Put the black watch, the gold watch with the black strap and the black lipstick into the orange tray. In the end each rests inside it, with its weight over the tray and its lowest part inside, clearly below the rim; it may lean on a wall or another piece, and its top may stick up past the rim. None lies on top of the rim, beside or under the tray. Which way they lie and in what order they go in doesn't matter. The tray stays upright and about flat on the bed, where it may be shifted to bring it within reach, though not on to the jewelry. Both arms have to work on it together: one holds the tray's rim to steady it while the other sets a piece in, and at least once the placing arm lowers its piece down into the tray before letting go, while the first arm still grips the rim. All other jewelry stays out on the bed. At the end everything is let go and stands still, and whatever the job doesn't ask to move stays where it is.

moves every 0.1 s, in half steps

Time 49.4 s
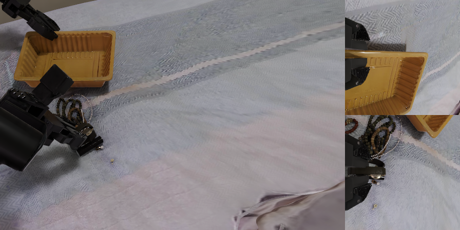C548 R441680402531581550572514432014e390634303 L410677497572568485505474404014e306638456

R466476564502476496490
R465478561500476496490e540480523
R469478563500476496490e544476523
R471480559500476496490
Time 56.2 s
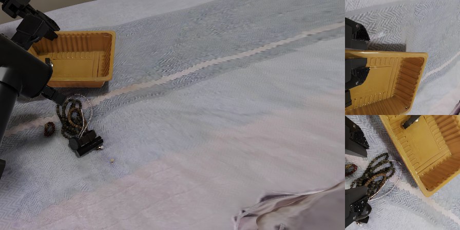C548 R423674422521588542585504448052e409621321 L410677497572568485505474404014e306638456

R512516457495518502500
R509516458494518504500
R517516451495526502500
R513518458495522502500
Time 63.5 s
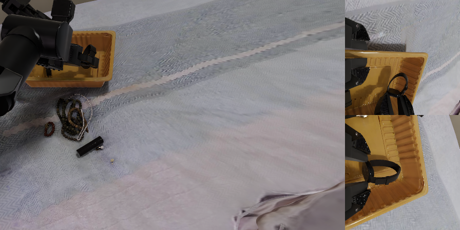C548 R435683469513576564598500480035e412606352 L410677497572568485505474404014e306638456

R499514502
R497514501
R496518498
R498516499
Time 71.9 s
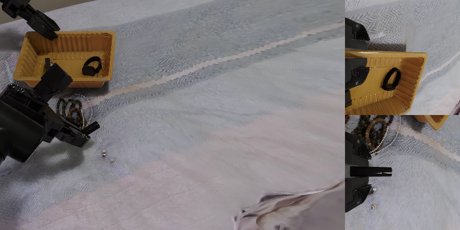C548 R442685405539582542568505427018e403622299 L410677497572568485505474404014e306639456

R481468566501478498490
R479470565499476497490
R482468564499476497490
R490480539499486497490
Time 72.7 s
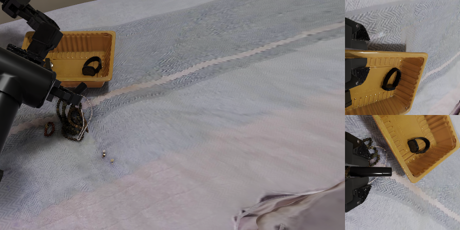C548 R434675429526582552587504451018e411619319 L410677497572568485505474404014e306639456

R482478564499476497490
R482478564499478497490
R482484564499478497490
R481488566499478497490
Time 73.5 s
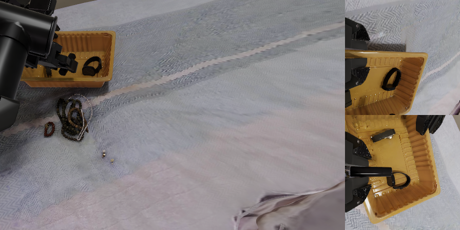C548 R425671453510582557598502480018e415609340 L410677497572568485505474404014e306639456

R480500557499478497490
R488524545499478497490
R495548537499478497490
R494548525496482498490
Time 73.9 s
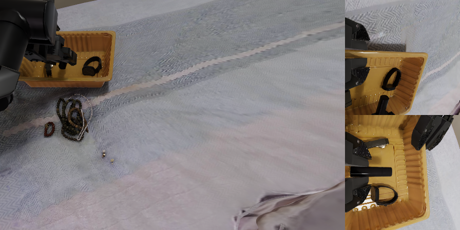C548 R422676463501582558600501496018e414605349 L410677497572568485505474404014e306639456

R498542514497488497490
R502538510499490497490
R500536504500492500490
R503528503500494500490
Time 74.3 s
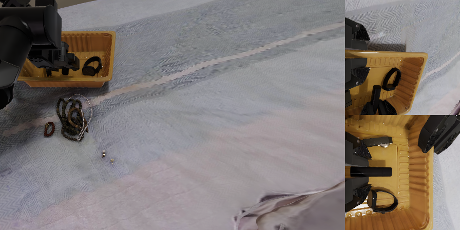C548 R421683465498582558600500503018e413605352 L410677497572568485505474404014e306639456

R501516503
R499514502
R502514501
R500516500
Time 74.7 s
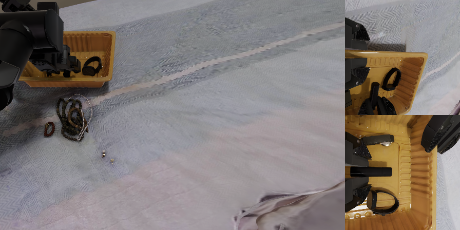C548 R422686465497582558600500504018e412605353 L410677497572568485505474404014e306639456

R500516500
R498514499
R498516499
R500512500
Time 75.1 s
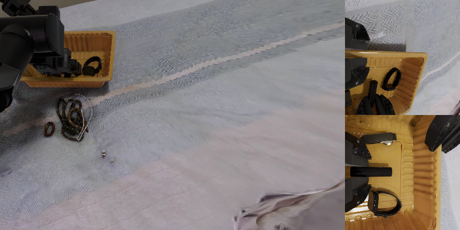C548 R421689465497582558600500504018e412606353 L410677497572568485505474404014e306639456

R500506500500500500514
R500502500500500500508
R500502500500500500505
hold
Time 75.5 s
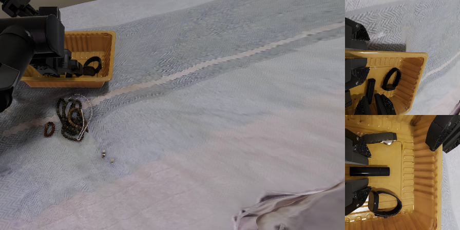C548 R422689465497582558600500504025e411606353 L410677497572568485505474404014e306639456

hold
hold
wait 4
R499482493 L500500500500500500532
R500466485 L500500500500500500532
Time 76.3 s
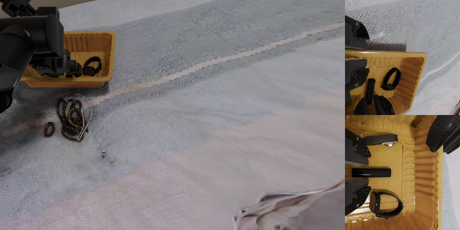C548 R421688464497582557600501504025e412606352 L410677497572568485505474404026e306638456

R505450483 L500500500500500500525
R505444483499502497500 L500500500500500500510
R506438476496504498500 L493492501500500500507
R506432470497506501500 L483484504500500500505
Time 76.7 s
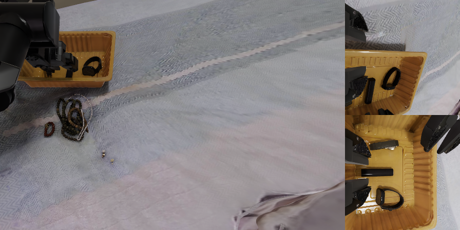C548 R421678459498583555600501502025e416603347 L409675497572568485505474404045e305638457

R512436471498508499500 L480484507
R520458458496508498500 L481482505
R525476446496508500500 L481478503
R531486437494510499500 L483476504
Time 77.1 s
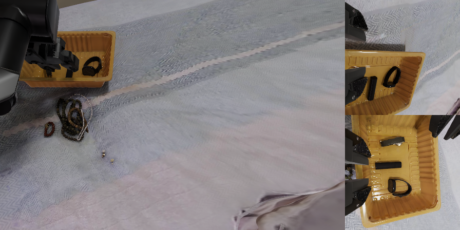C548 R426671449502585552600501495025e419601340 L406671498572568485505474404047e303638458

R528494438496508500500 L486466503
R528500438496508500500 L486454503
R533508433495508502500 L490448504
R529510436495508502500 L494456504
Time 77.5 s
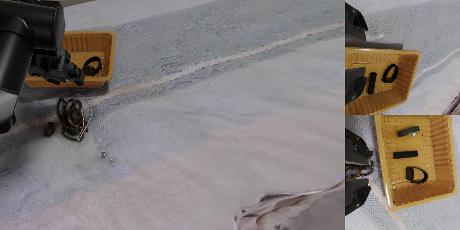C548 R432672436504587549599501489025e421601331 L403663498571568485505474404047e302636462

R532512435496508500500 L497464503
R528512438496508500500 L497468503
R528516438496508500500 L498480504
R528518440496508500500 L499492502
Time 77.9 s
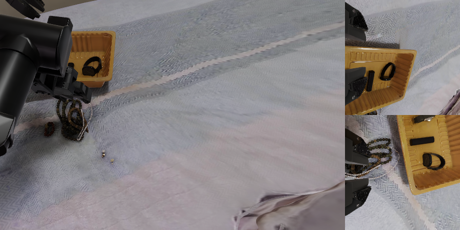C548 R438675423507589545599501483025e422602321 L403659498572568485505474404047e302634464

R528520438496508500500
R528520440496508500500
R530522439495508502500
R528524440495508502500
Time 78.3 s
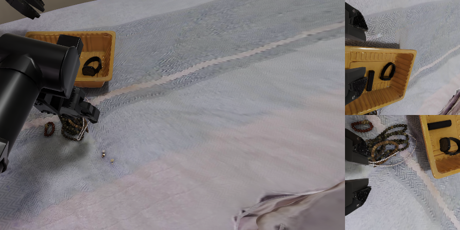C548 R444680410509591542597501477025e421602313 L403658498572568485505474404047e302634464

R529524443494508499500
R522522448496508500500
R518518458497506501500
R515514465496504500500
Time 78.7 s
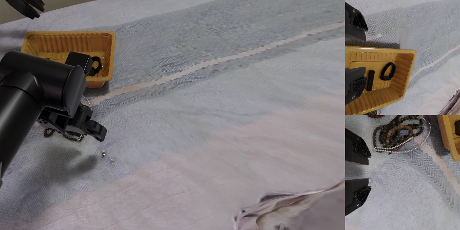C548 R449684400510592538596501472025e420601307 L403658498572568485505474404047e302634464

R511510474
R509508478498502499500
R510508481
R506506485500502500500
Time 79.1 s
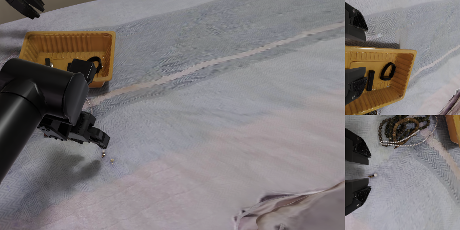C548 R451686396511592537596500471025e420601305 L403658498572568485505474404047e302634464

R505504487
R505504489497502501500
R504502491
R505502489
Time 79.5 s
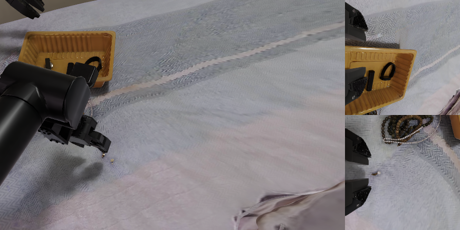C548 R452687394511593536595500470025e420601304 L403658498572568485505474404047e302634464

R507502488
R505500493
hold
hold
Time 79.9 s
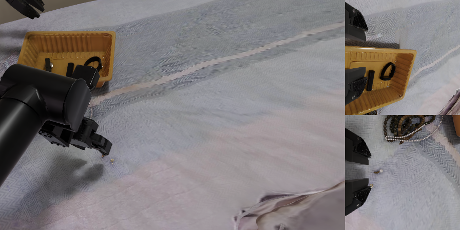C548 R452687393511593536595500470025e420601303 L403658498572568485505474404047e302634464

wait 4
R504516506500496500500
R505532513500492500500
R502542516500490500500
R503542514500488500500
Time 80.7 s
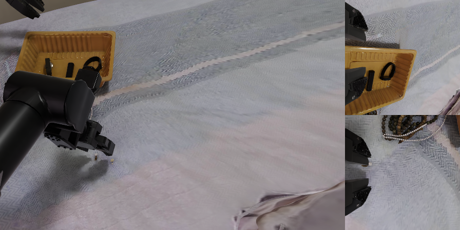C548 R453693396509592537597500476025e420602306 L403658498572568485505474404047e302634464

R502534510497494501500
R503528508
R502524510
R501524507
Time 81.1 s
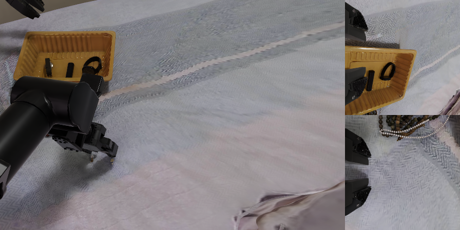C548 R454698398509593536597500478025e420604310 L403658498572568485505474404047e302634464

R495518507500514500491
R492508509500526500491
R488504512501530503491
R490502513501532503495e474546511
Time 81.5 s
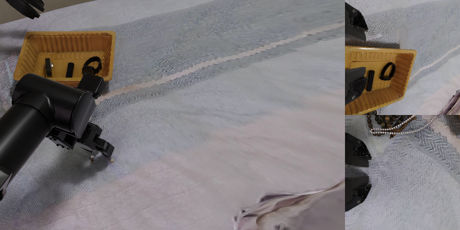C548 R453699400516593534592499460015e417609312 L403658498572568485505474404047e302634464

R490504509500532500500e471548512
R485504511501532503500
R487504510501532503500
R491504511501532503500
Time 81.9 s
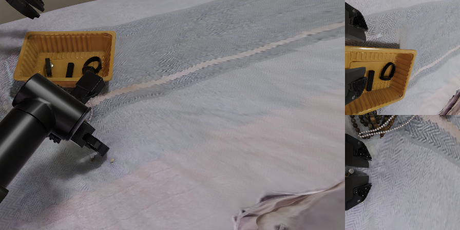C548 R451699402523593529580499440014e412617314 L403658498572568485505474404047e302634464

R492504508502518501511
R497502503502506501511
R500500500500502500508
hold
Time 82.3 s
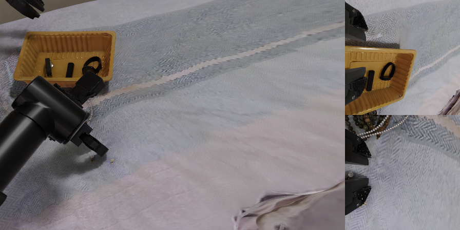C548 R450700403524593529577500436023e411619315 L403658498572568485505474404047e302634464

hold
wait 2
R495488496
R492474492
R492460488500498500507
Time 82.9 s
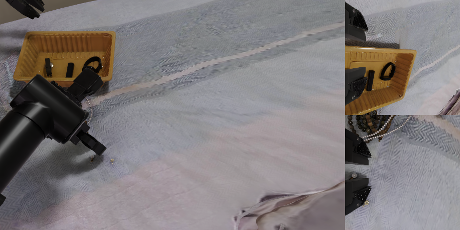C548 R449697402524593529576500436024e411619314 L403658498572568485505474404047e302634464

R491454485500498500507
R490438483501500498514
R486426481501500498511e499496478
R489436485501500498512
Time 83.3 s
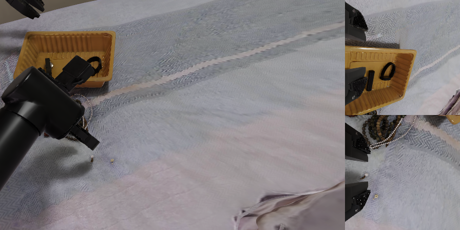C548 R446685398524593528577500436036e411618310 L403658498572568485505474404047e302634464

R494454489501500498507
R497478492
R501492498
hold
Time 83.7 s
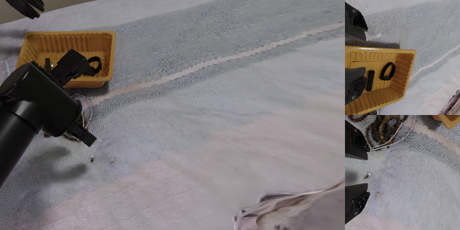C548 R445680397524593529576500435043e411617308 L403658498572568485505474404047e302634464

hold
R502508496497486501500
R502518494492474503500
R506524492488468503493
R504526495488466503493e534454517
